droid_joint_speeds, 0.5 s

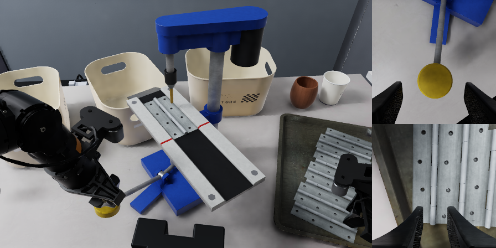R joints -23 80 -26 23 41 -103, 184 -345 51, 16 17 -97, 81 -58 3, 26. L joints -46 76 -51 0 55 -1, 212 138 149, 24 -18 -96, -61 -79 -1, 64. Camera -116 6 597, 73 -5 -68, -7 -100 0

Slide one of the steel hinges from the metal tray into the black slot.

[-0.01, 0.18, 0.08, 0.20, -0.22, -0.24, 0.75, -0.02, 0.28, -0.19, 0.00, 0.14, 0.00, 1.00]
